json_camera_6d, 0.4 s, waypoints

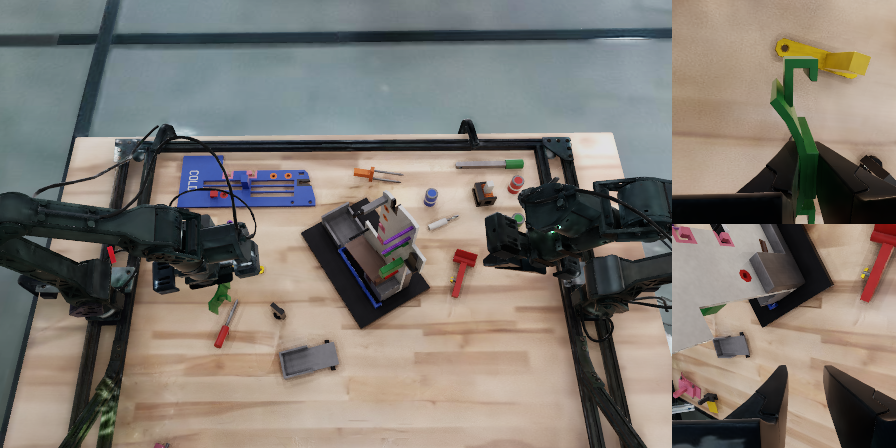R 256 61 877, -57 34 75, 82 27 50, 19. L -210 101 1014, 17 34 93, 97 -20 -11, 8. Camera 1041, -1 -43 -90
{"right": {"position": [0.256, 0.061, 0.877], "rotation": [0.035, -0.902, 0.430, 0.822, 0.270, 0.501], "gripper": 0.019}, "left": {"position": [-0.210, 0.101, 1.014], "rotation": [-0.152, -0.920, 0.361, 0.973, -0.203, -0.106], "gripper": 0.008}}

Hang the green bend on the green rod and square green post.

{"right": {"position": [0.256, 0.061, 0.877], "rotation": [0.035, -0.902, 0.430, 0.822, 0.271, 0.501], "gripper": 0.020}, "left": {"position": [-0.122, 0.075, 0.996], "rotation": [0.104, -0.989, 0.102, 0.880, 0.043, -0.474], "gripper": 0.000}}
